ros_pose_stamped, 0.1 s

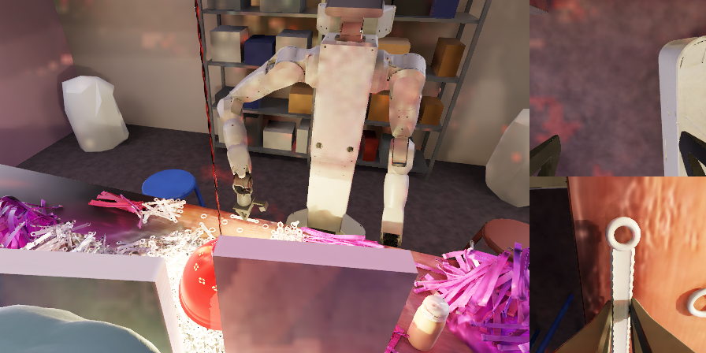R 248 -345 22, -1 0 -100, 100 -4 -1, 14. L 116 333 -320, 18 8 -98, -12 -99 -10, 89. Base. Camera 1266 32 986, -79 -22 -57, -27 96 0
right_pose: {position: {x: 0.2477, y: -0.3446, z: 0.0218}, orientation: {x: -0.720, y: -0.694, z: 0.004, w: 0.007}}
right_gripper: {position: 0.0142}
left_pose: {position: {x: 0.1163, y: 0.3331, z: -0.3198}, orientation: {x: -0.993, y: 0.063, z: -0.087, w: 0.045}}
left_gripper: {position: 0.0893}
base: {forward: 0.0000, left: 0.0000, turn_left: 0.000}

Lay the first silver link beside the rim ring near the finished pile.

right_pose: {position: {x: 0.2522, y: -0.3381, z: 0.0165}, orientation: {x: -0.721, y: -0.693, z: 0.003, w: 0.002}}
right_gripper: {position: 0.0000}
left_pose: {position: {x: 0.1166, y: 0.3331, z: -0.3196}, orientation: {x: -0.993, y: 0.063, z: -0.087, w: 0.045}}
